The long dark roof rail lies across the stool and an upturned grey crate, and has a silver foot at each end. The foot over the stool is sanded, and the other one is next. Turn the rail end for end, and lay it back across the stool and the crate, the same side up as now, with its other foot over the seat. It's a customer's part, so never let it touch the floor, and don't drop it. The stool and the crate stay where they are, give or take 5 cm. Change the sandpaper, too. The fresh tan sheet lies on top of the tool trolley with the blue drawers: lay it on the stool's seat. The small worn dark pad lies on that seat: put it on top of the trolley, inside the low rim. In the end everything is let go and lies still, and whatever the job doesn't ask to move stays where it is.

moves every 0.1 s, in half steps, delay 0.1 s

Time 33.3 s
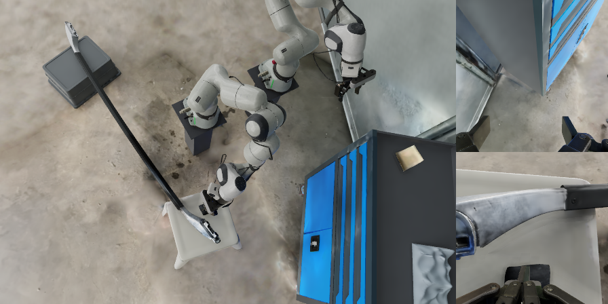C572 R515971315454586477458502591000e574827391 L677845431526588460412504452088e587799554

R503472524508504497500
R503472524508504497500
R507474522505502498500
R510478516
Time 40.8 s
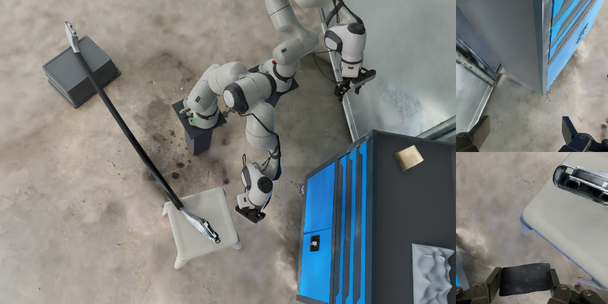C572 R575922301498597476414510550061e549787405 L677845431526588460412504452088e587799554

R621332497502458488490
R615328499501458489490
R608324504498458490490
R603322506497460492490
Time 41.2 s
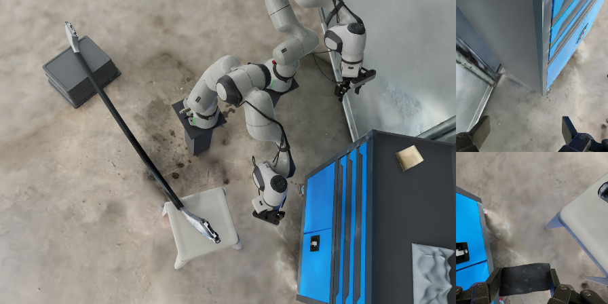C572 R593899298508596475406516530061e543782410 L677845431526588460412504452088e587799554

R598320510495460493490
R596318514494460495490
R596320518491460495490
R596320523490460497490
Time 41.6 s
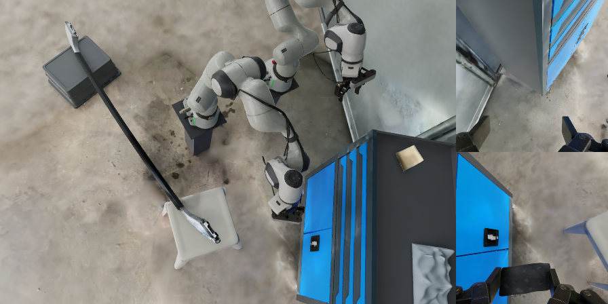C572 R609873297517595473403521510061e538779414 L677845431526588460412504452088e587799554

R599324526488460498490
R600326529485460499490
R607334533482460500490
R610338535481458502490
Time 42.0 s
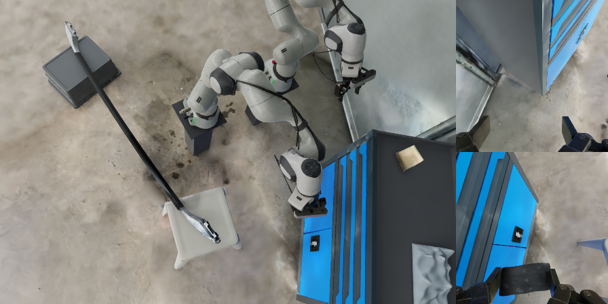C572 R626848299526591468403523487061e537778416 L677845431526588460412504452088e587799554

R619350539479456501490
R628358539477456501490
R642376539475456501490
R654394537474454502490
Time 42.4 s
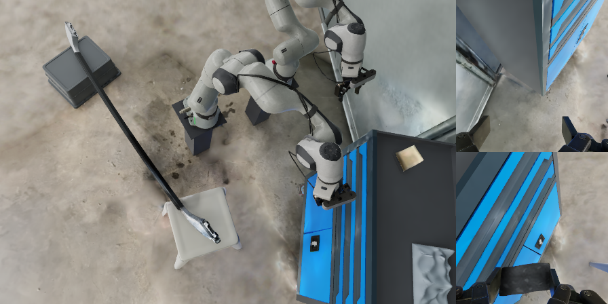C572 R646826305536586464410522462061e540779417 L677845431526588460412504452088e587799554

R668418537473454504490
R678434538472452501490
R688454541473452500490
R694468542474452498490
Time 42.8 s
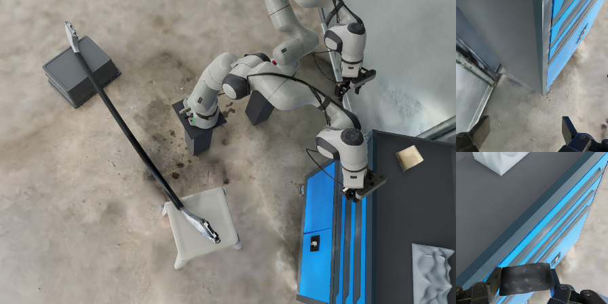C572 R670816312544581462422513438061e550784415 L677845431526588460412504452088e587799554

R695490540475454496490
R695506537473454495490
R674532529477460493490e596612448
R654548523481466493490
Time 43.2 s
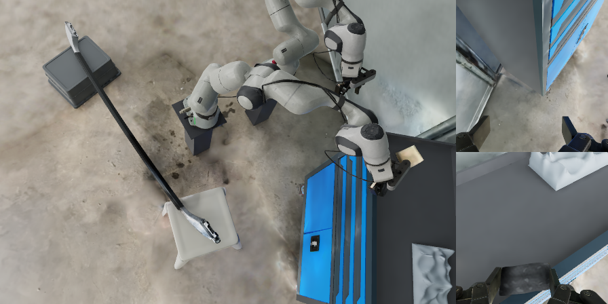C572 R697818320553576463439504420061e564796410 L677845431526588460412504452088e587799554

R614556510486476493490
R582554497488484494490
R554542496491490495490
R536532500493494496490
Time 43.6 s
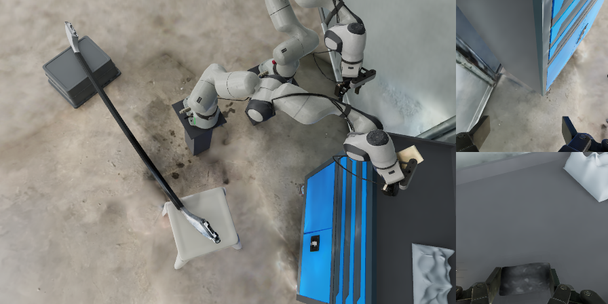C572 R712832321558573465448501414061e572807406 L677845431526588460412504452088e587799554

R523520503495496497490
R518514505
R512502506
R509502509
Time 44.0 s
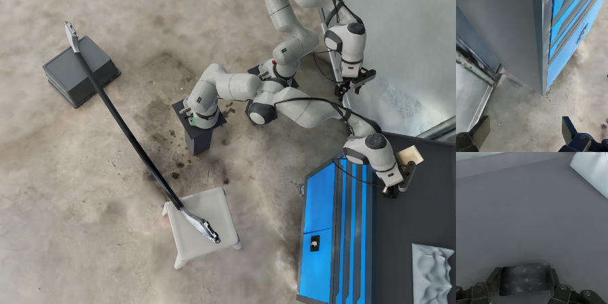C572 R714835320559572465449500414061e574810405 L677845431526588460412504452088e587799554

R507502508
R507502508
R507502508
R507502508
R507502508
R505502507
R503502506
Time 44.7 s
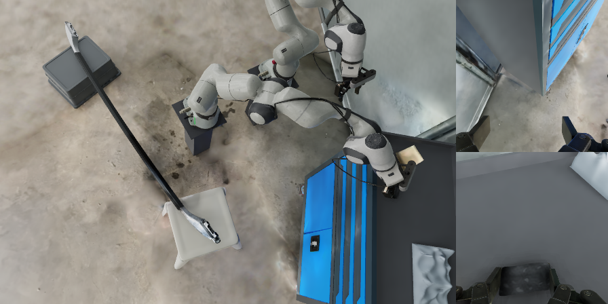C572 R715835320560572464449499414061e574810405 L677845431526588460412504452088e587799554

R503502506
R502502505
R502502505
R502502505
R500502504
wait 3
R499502502502500501515
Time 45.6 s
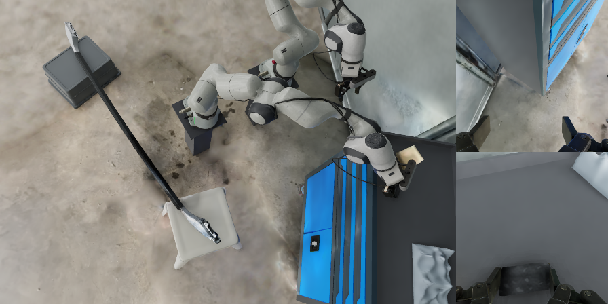C572 R715835321560572464450499414061e574810405 L677845431526588460412504452088e587799554

R499502502502500501515
R499502502502500501515
R498498499502500501507
R493488492
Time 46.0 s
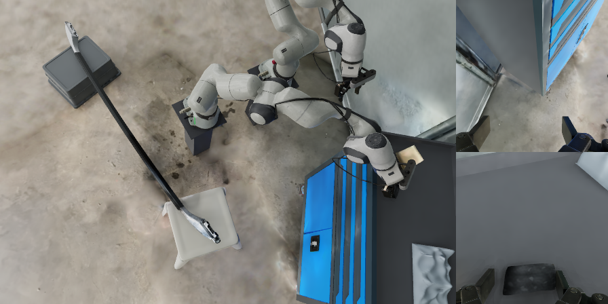C572 R716837322560572466450500413076e575810405 L677845431526588460412504452088e587799554

R492488489
R494488490
R493488492
R497488494
R499492497
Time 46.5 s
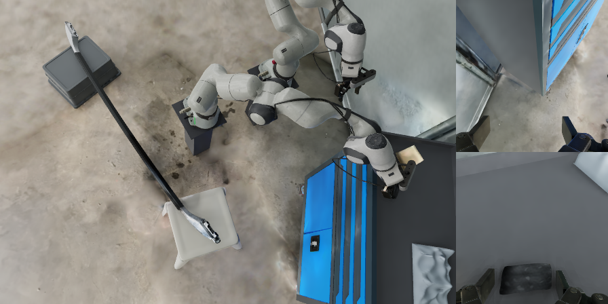C572 R715836321560572465450500413076e574810405 L677845431526588460412504452088e587799554

hold
R485466508
R469434513501498498500
R434378515509492496500
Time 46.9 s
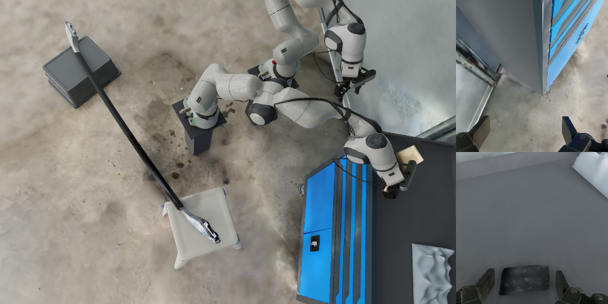C572 R715833321560572465450500414076e573808405 L677845431526588460412504452088e587799554

R400334518518486496500
R358324510531478496512
R332330503541472494512
R310378494549468496511
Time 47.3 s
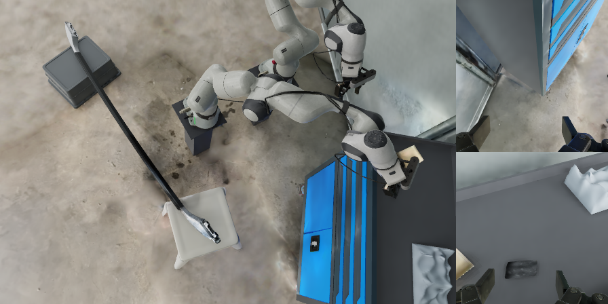C572 R697808321564574479456512411087e564800403 L677845431526588460412504452088e587799554

R302424488555468499500
R294488486559472503500
R291532487562474507500
R293568492560478511500
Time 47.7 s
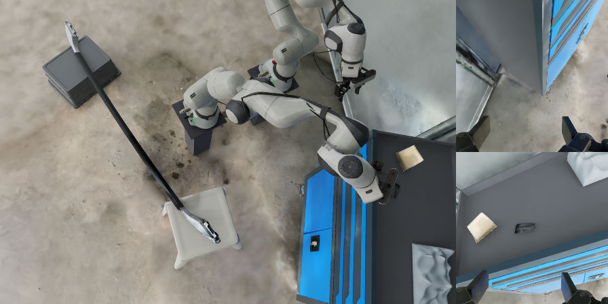C572 R663799317562578511469538413088e549794394 L677845431526588460412504452088e587799554

R294586502559482512500
R300602512558484514500
R303610520557486516500
R304614527555488515500
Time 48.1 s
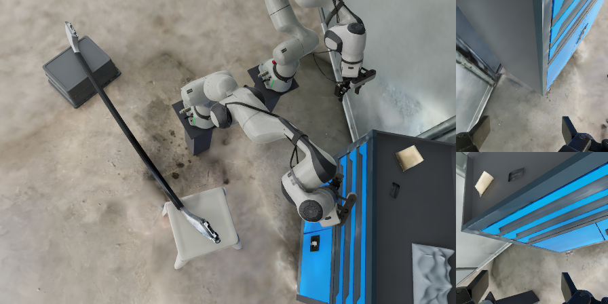C572 R628814315552576540471559425088e537794387 L677845431526588460412504452088e587799554

R306616528555490515500
R306618531553492514500
R306620531552494513500
R305624532550494512500
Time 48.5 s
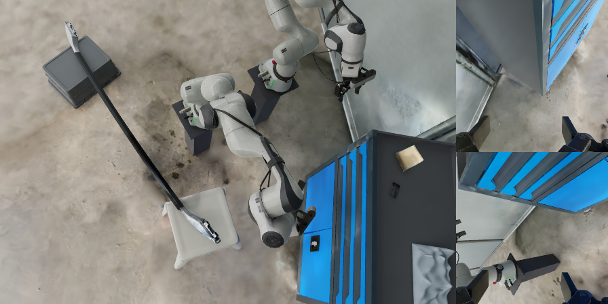C572 R596831318543566562469575442088e528795383 L677845431526588460412504452088e587799554

R302630535547494513500
R299630540545496512500
R298628547545496512500
R298622556545498510500
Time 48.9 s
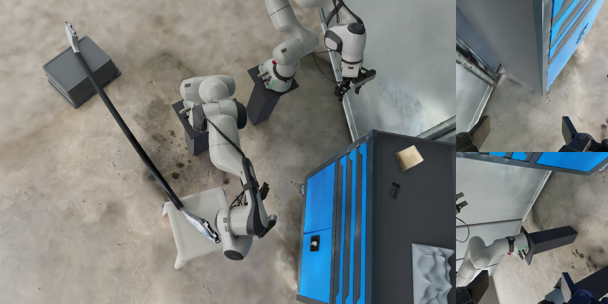C572 R563849323537551578466585461088e520798378 L677845431526588460412504452088e587799554

R299618563544498507500
R300612570542500506500e431530476
R299608576541502503500e427534476
R301602584538504500500
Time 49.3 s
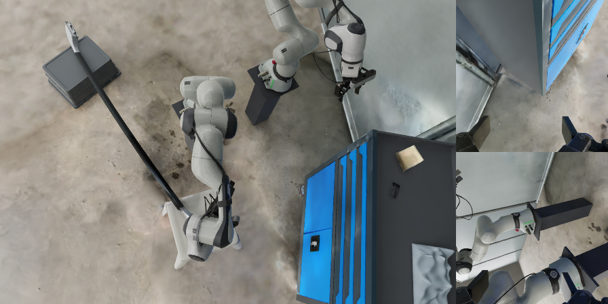C572 R531866331536534587462590480088e510804373 L677845431526588460412504452088e587799554

R302598591537506499500
R306596600533506497500
R308594606530506495500
R312594612525508495500
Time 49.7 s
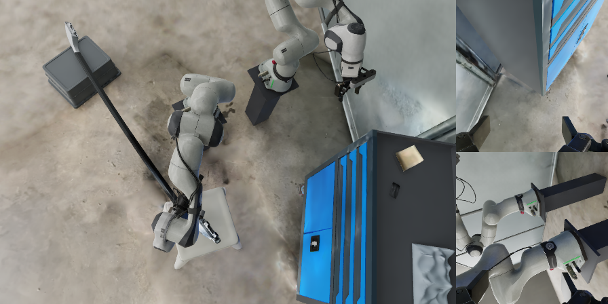C572 R498881344540518590463593498088e497811370 L677845431526588460412504452088e587799554

R314596616521508495500
R318602622513508496500
R319608625509506496500
R325614630502506496500
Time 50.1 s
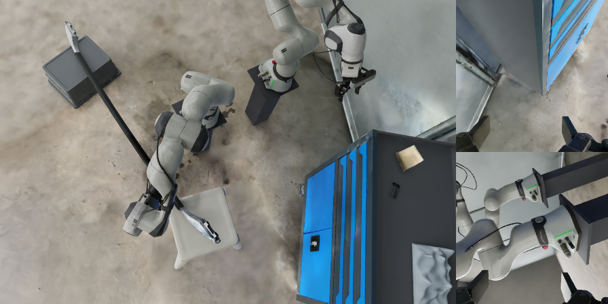C572 R469894362546508588466593510088e484819370 L677845431526588460412504452088e587799554

R328618632496504498500
R334624635489504499500
R337628637485502499500
R343632638479500501500
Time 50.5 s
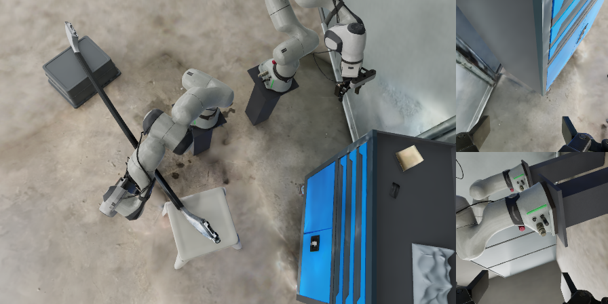C572 R443912382551510585467594508088e470827374 L677845431526588460412504452088e587799554

R344638636474498502500
R349644636469496504500
R353648636466494505500
R361652633463494506500
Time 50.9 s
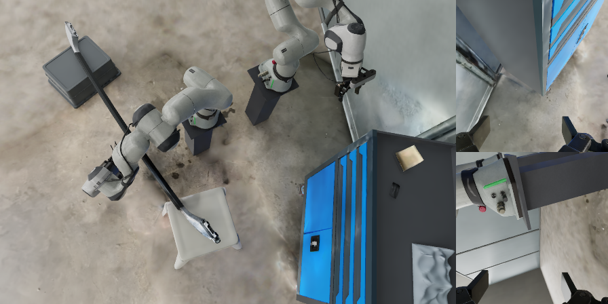C572 R420933403552524582465594494088e457835382 L677845431526588460412504452088e587799554

R370652631463494506500
R392634609468492506500
R410616591473492504500
R444576552483492502500
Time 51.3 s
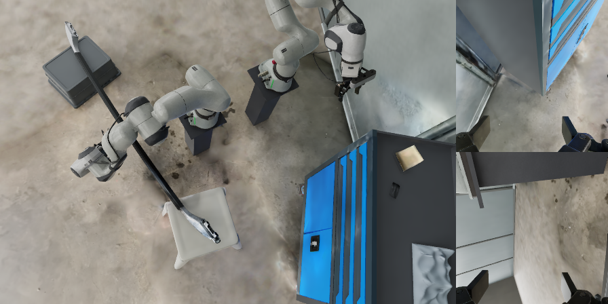C572 R403954422552541575462590478088e448841390 L677845431526588460412504452088e587799554

R467542524490490502500
R483520502497490501500
R491510495497490501500
R493508496500490500500
